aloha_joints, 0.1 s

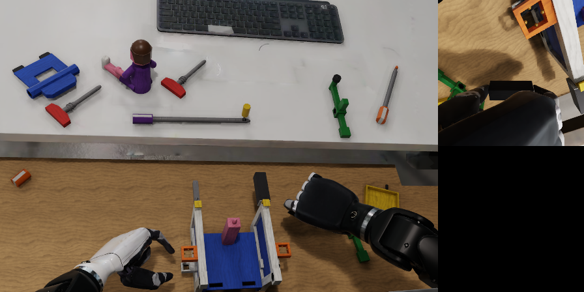R joints -25 -30 46 -6 -76 -5 28, 404 -82 -43, 26 -3 -97, 43 90 9, 58, tips -22 79 170, -24 151 176, -27 102 120, -46 104 116, -64 103 111. L joints -2 33 -25 -5 14 6 -18, 310 158 -55, -2 -79 -61, 100 1 -5, 35, tips -6 88 165, -5 143 176, 7 99 121, 26 105 118, 44 109 116. Camera 8 192 713, 57 -13 -81, -2 -99 14
[-0.034, 0.581, -0.429, -0.092, 0.240, 0.097, -0.311, 0.38, -0.006, 0.088, 0.165, -0.005, 0.143, 0.176, 0.007, 0.099, 0.121, 0.026, 0.105, 0.118, 0.044, 0.109, 0.116, -0.435, -0.520, 0.798, -0.103, -1.334, -0.095, 0.492, 0.61, -0.022, 0.079, 0.170, -0.024, 0.151, 0.176, -0.027, 0.102, 0.120, -0.046, 0.104, 0.116, -0.064, 0.103, 0.111]

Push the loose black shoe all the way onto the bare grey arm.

[-0.076, 0.687, -0.352, -0.082, 0.024, 0.044, -0.442, 0.45, -0.006, 0.088, 0.165, -0.005, 0.143, 0.176, 0.007, 0.099, 0.122, 0.026, 0.105, 0.118, 0.044, 0.109, 0.116, -0.417, -0.553, 0.742, -0.198, -1.283, -0.089, 0.421, 0.13, -0.022, 0.079, 0.170, -0.024, 0.151, 0.176, -0.027, 0.102, 0.120, -0.046, 0.104, 0.116, -0.064, 0.103, 0.111]
